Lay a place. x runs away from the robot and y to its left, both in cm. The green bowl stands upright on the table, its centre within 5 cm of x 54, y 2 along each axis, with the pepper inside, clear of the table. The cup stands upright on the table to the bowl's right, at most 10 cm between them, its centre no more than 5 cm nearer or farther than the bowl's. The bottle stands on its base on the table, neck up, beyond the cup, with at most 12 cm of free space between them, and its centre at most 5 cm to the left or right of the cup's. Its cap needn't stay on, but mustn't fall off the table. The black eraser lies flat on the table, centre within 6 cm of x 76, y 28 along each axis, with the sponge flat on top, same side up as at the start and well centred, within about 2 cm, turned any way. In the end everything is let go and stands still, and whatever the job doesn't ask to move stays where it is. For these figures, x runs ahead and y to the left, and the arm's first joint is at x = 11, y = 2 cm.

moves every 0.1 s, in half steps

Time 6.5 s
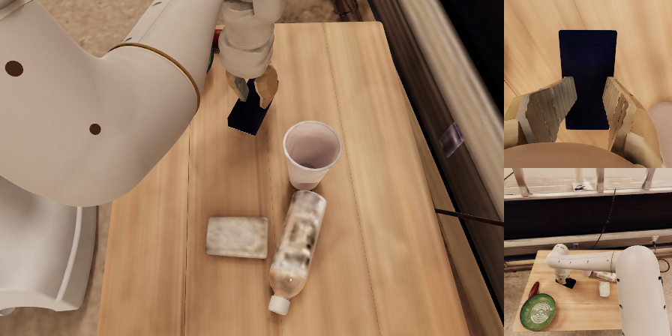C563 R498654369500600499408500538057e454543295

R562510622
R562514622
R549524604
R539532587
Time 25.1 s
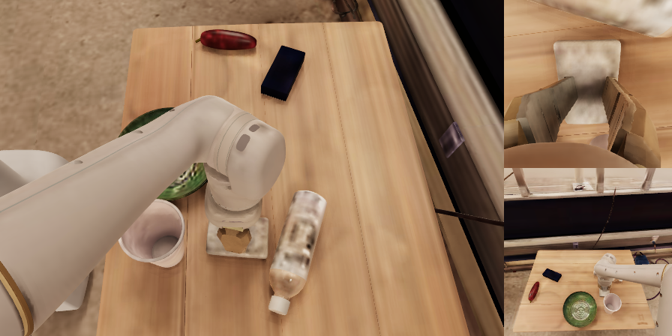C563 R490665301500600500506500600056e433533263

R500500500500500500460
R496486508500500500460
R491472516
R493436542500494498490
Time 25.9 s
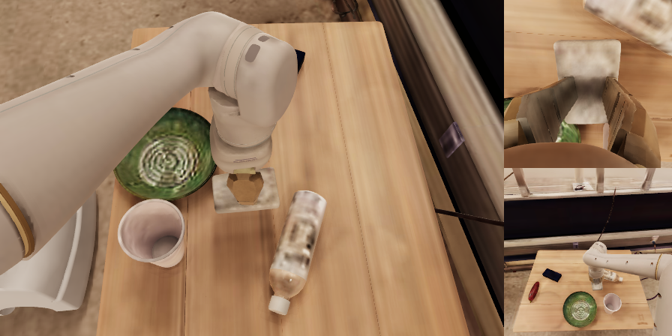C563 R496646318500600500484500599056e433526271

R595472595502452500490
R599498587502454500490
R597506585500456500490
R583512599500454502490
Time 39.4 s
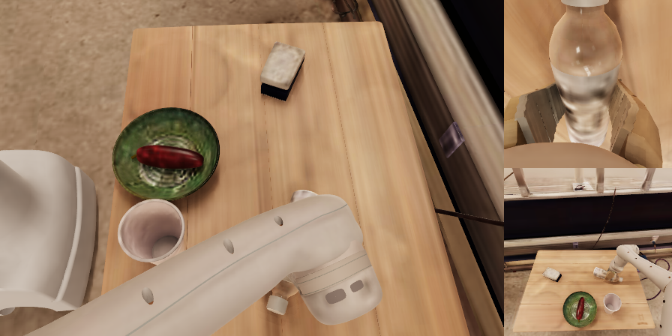C563 R514664296511594532594500467066e433556251

R500462502500502502490
R494448502505526526490
R490446504510550548490
R494460506510558554490
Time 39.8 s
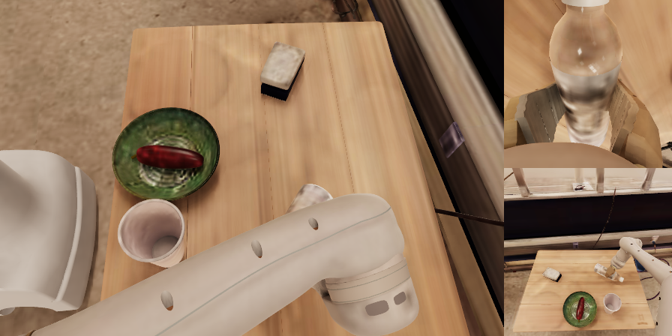C563 R512653296496593536580524446066e436556254

R490472506510558558490
R488476506512558558490
R488478506512558558490
R486478504512560558490e524536511
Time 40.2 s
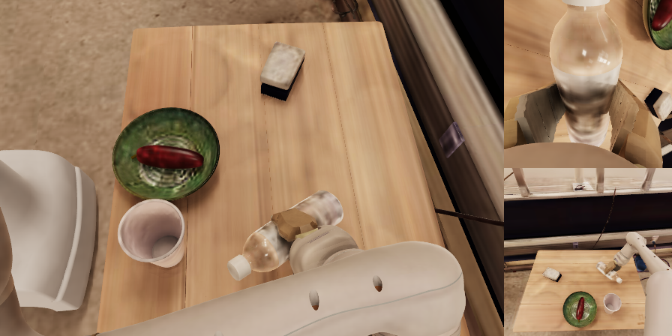C563 R509646298475582551532557424066e442565257

R486478504512560558490e514528504
R484478497508558558490
R482480499510558558490
R480478499512560558490
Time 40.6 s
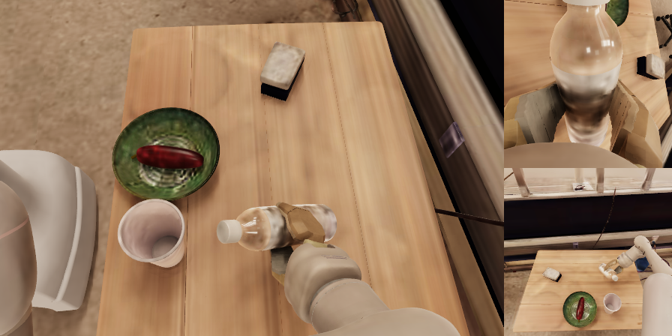C563 R506641299469567567478563426066e443570256

R480476497512560558490
R480474499512558558490e456482454
R480472499514560559490e446468452
R478474495510560558490
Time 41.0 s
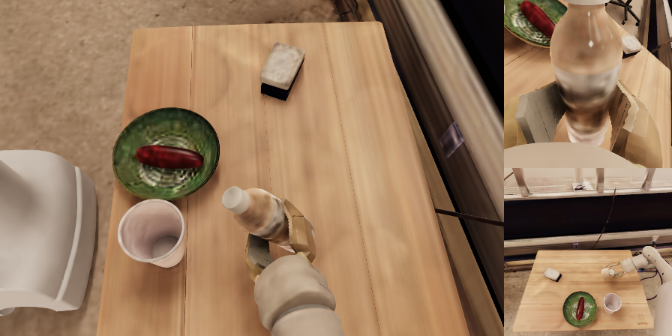C563 R502635301480546587419542459066e432567245

R476472495510560558490
R472480501512560558490
R468490501512560558490
R474510497509540538490
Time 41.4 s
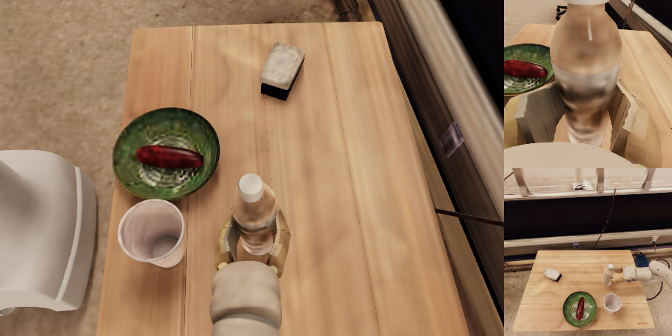C563 R497634301502535594400505500066e417560235

R486520496505520516490
R498514502502508506490
R498506502
hold
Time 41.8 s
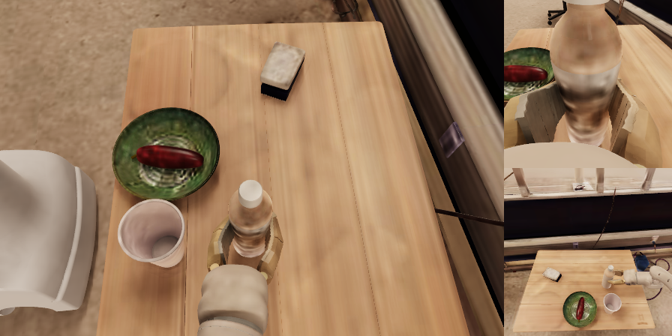C563 R496636301506534594400500506066e414560233

hold
R500510502
R500522502
R500530500
R500532500
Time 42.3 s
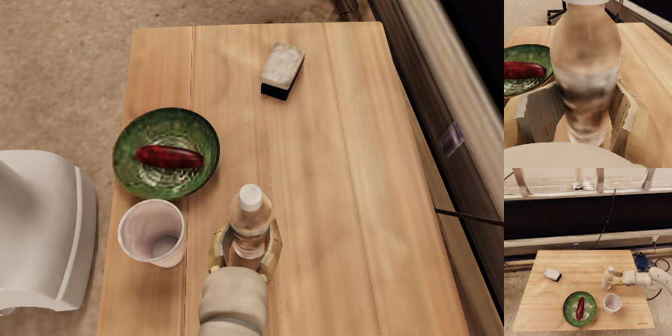C563 R496640301506534594400500506066e415562233

R500524500
R500518500
R502510500
R500506500
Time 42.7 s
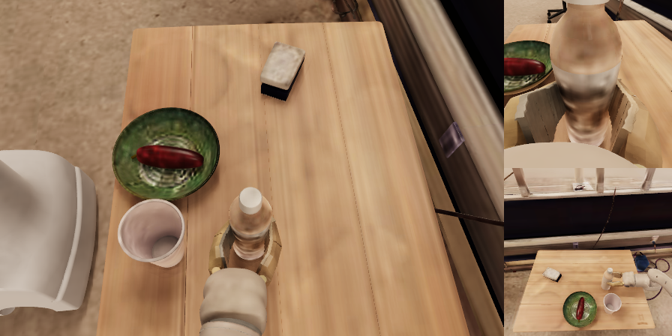C563 R496642301506534594400500506066e415564233

hold
hold
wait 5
R500500500500500500536
R500500498500500500536
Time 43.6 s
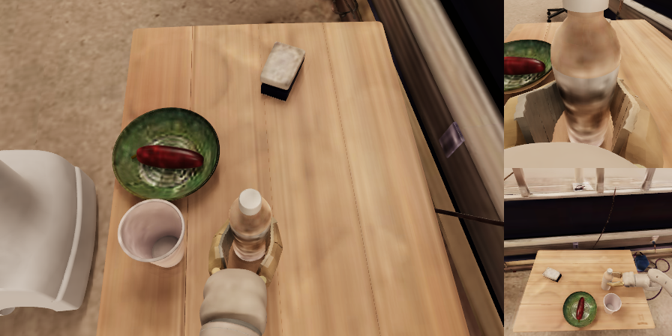C563 R496643301506534594400500506081e415564233

R500500498500500500529
R500500498500500500510
R499492480
R497486462
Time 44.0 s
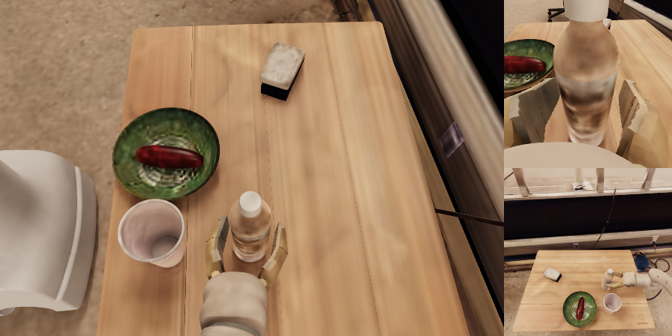C563 R496642299505534594400500506100e415564233

R496468426500500500507
R495450398502502500507
R497426410500504500509
R496410434498502500506
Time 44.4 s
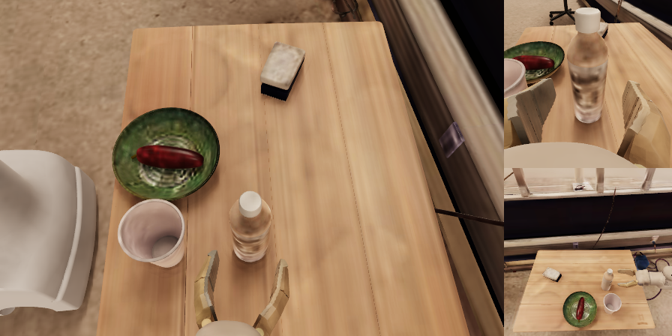C563 R494631283505534594400499506110e411561231

R501422460
R501448476
R498476490
R500488494e492502496
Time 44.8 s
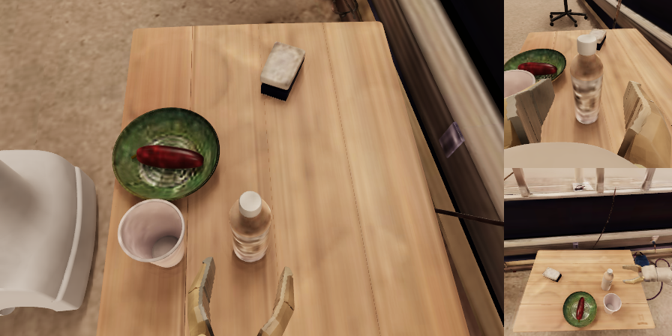C563 R494623279506534594400500506111e409556231

R500494498
R498496500
hold
hold
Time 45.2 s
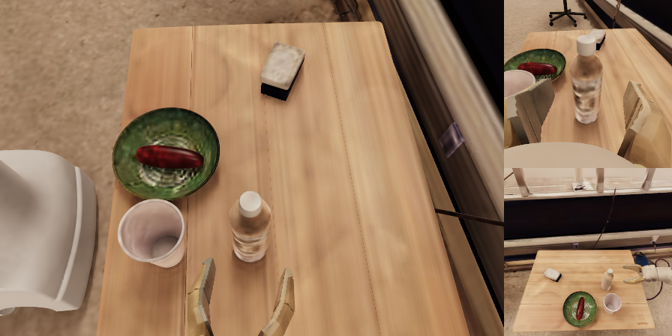C563 R495622278506534594400500506111e408556231

hold
hold
hold
hold
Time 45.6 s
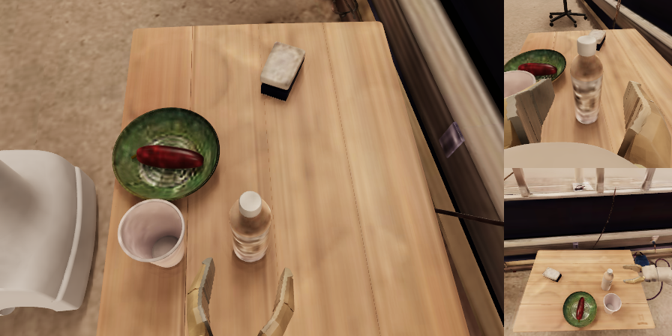C563 R494622279506534594400500506111e408556230

hold
hold
hold
hold
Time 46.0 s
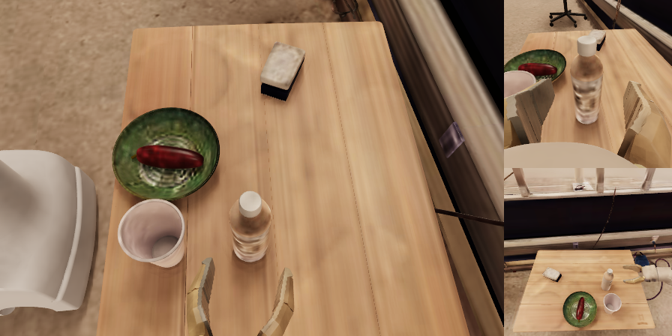C563 R494622279506534594400500506111e408556230

hold
hold
hold
hold
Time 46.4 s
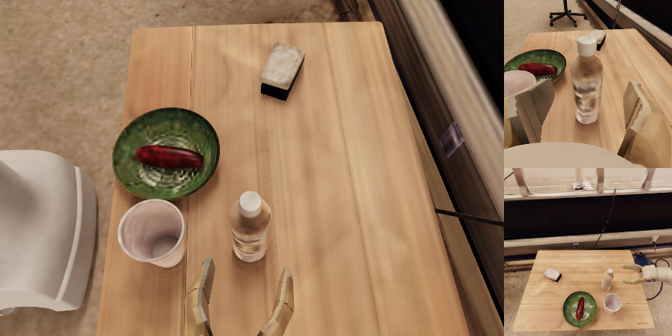C563 R494622279506534594400500506112e408556230

done
